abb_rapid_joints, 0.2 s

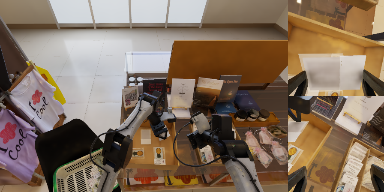R joints -2 60 62 -50 -9 -28, 290 -213 243, 66 13 -74, 41 -88 21, 88. L joints -31 131 125 -81 29 45, 350 -72 143, -20 -44 -88, -94 -16 29, 78. Camera -51 53 876, 67 -4 -74, -4 -100 2
T_ROB_R: MoveAbsJ [-1.7,59.7,61.7,-50.2,-8.8,-28.2], vmax, fine, tool0;
T_ROB_R: g_MoveTo 87.6;
T_ROB_L: MoveAbsJ [-30.6,130.8,125.4,-81.4,28.5,45.1], vmax, fine, tool0;
T_ROB_L: g_MoveTo 78.3;

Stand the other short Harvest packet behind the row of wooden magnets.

T_ROB_R: MoveAbsJ [3.7,46.3,53.7,-46.7,-7.2,-30.1], vmax, fine, tool0;
T_ROB_L: MoveAbsJ [-33.1,132.1,130.1,-84.2,37.0,37.2], vmax, fine, tool0;
T_ROB_L: g_MoveTo 72.2;
